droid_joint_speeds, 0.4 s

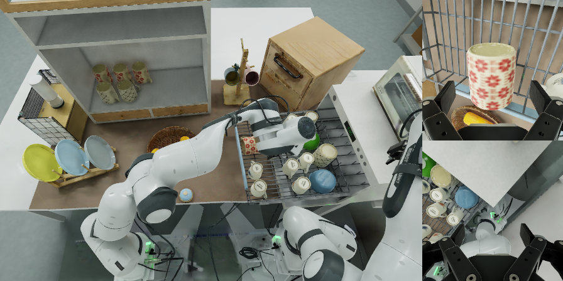R joints -34 -46 -10 -115 -9 69 4, 137 -585 431, -1 0 -100, -73 -68 1, 88. L joints -48 31 -30 -69 37 94 3, 375 -229 213, 36 16 -92, -91 -15 -38, 88. Camera -89 18 1090, 49 -2 -87, -5 -100 0

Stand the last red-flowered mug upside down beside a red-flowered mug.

[0.00, 0.00, 0.00, 0.00, 0.00, 0.00, 0.00, 0.00, 0.06, -0.01, 0.02, -0.14, 0.00, 0.14, -0.01, 0.00]
